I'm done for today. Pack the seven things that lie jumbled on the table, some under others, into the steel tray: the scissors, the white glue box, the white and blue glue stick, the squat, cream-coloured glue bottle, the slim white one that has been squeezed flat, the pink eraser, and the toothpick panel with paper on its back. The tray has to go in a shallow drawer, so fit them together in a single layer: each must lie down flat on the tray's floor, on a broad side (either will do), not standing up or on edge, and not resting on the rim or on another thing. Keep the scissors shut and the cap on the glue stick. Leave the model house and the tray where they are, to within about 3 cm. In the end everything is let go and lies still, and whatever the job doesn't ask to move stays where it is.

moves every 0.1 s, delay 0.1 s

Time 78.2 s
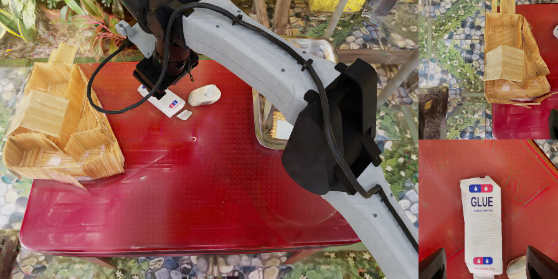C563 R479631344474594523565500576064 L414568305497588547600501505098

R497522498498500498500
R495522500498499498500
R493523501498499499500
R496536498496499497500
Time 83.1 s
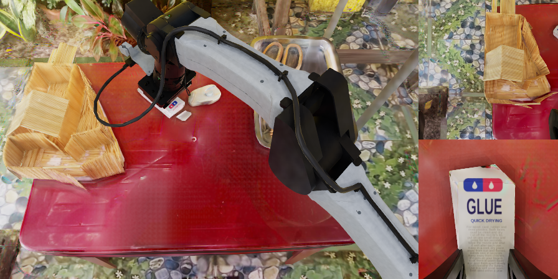C563 R478644343478596518565500576036 L414568305497588547600501505098

R522439506503506503500
R531436513503509503500
R548448518501514500500
R564461522498518498500
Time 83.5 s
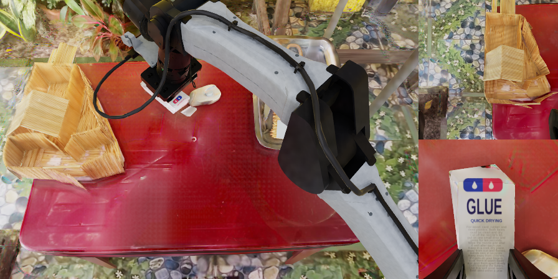C563 R484634343479596518568501573036 L414568305497588547600501505098

R577471523499521498500
R581474524501523499500
R579470526505523501500
R572465534510523503500
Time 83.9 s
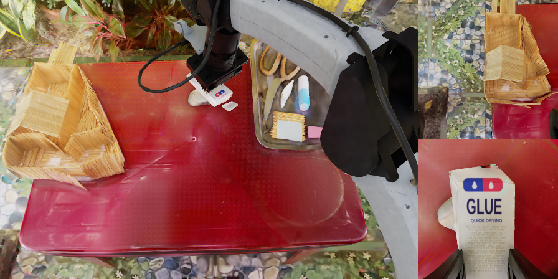C563 R512635347491599512583500556036 L414568305497588547600501505098

R570465536511523503500
R572469535511523502500
R574471533511523502500
R576472531510523501500
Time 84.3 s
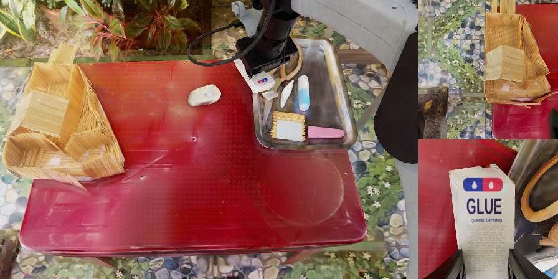C563 R533634354495599516592499538036 L414568305497588547600501505098

R573472530511521501500
R569473529511520501500
R558479524511517500500
R548482522511515500500
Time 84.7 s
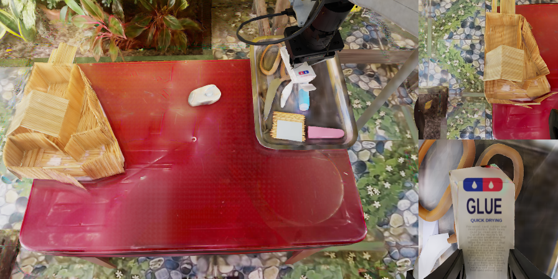C563 R557634361500598518599497517036 L414568305497588547600501505098

R534483518510511500500
R523481517510508500500
R514478515509505500500
R510478512508503500500
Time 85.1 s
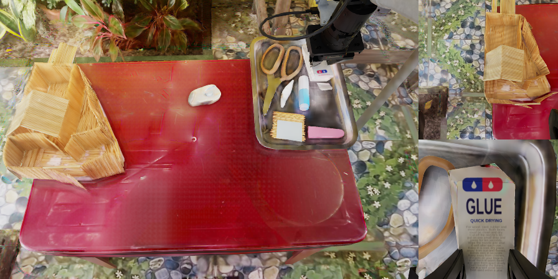C563 R567636364503598521600496506036 L414568305497588547600501505098

R507478510508503500500
R506478509507502500500
R506478509507502500500
R506476510507502500500
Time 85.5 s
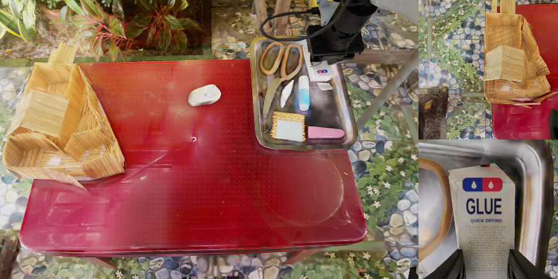C563 R567637364503598521600496506036 L414568305497588547600501505098

R505476509507502500500
R504479509506502500500
R503485507505501501500
R501494505
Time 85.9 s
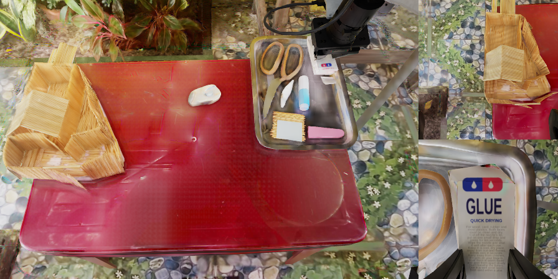C563 R568632366503596526600496504036 L414568305497588547600501505098

hold
R499503499
R498503499
R498503499
R498503499
R499503499
R499503499
R499503499
R499503499
R500503499
R500513500
R501524502
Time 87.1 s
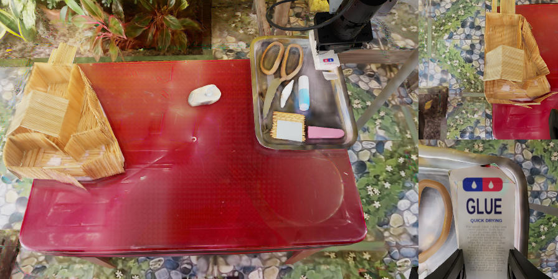C563 R569630367503596529600496504035 L414568305497588547600501505098

R501531501
R500535500
R500533500
R500531499
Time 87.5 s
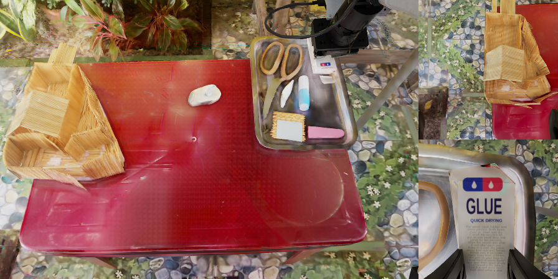C563 R569636367503596529600496504035 L414568305497588547600501505098

R500526499
R501522499
R501520498
R501520497497500499500
